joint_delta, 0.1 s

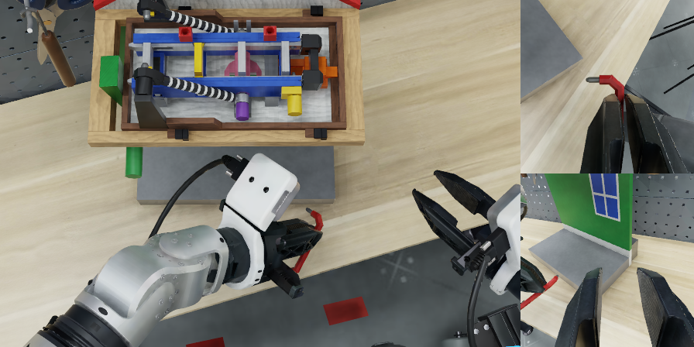R joints 7 -51 29 -13 38 -22 -3, 232 -137 146, 86 46 -24, 45 -89 -10, 26. L joints -50 41 -55 1 -65 36 -11, 230 -21 86, 11 -76 -64, -74 -49 45, 6. Camera 116 59 791, 26 -6 -96, -24 -97 0

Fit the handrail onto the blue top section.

R465580539553424434530500 L548497550507445455505494
